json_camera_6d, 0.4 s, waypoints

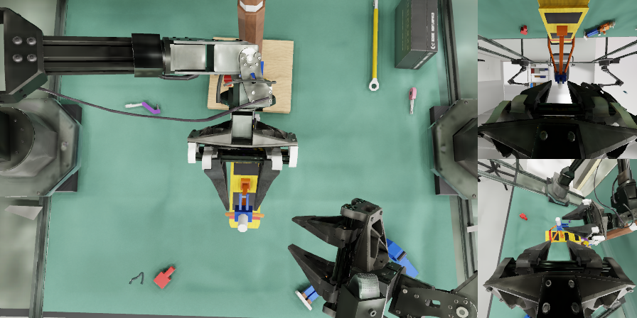R 83 108 539, -76 -25 59, 10 -96 -27, 40. L 5 58 573, -2 93 36, 100 4 -4, 36. Camera 795, -3 -17 -98
{"right": {"position": [0.083, 0.108, 0.539], "rotation": [-0.637, 0.145, -0.757, 0.103, -0.957, -0.270], "gripper": 0.040}, "left": {"position": [0.005, 0.058, 0.573], "rotation": [0.046, -0.356, 0.933, 0.999, 0.038, -0.035], "gripper": 0.036}}

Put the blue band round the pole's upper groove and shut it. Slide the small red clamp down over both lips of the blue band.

{"right": {"position": [0.145, 0.136, 0.576], "rotation": [-0.684, -0.041, -0.729, 0.239, -0.956, -0.170], "gripper": 0.041}, "left": {"position": [0.010, 0.043, 0.539], "rotation": [0.101, -0.316, 0.943, 0.995, 0.010, -0.103], "gripper": 0.037}}
